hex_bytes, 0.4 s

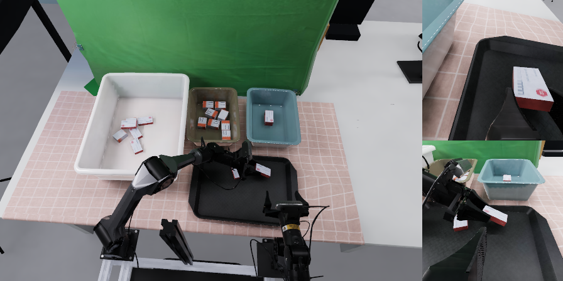R 260 890 298, 1 31 95, 100 -1 0, 100. L 194 976 440, 87 48 -9, -3 -14 -99, 39. Camera 1029, 1 86 51, 100 -1 0

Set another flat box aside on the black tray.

8008008008008008000007B67F38627FD7F07F971C
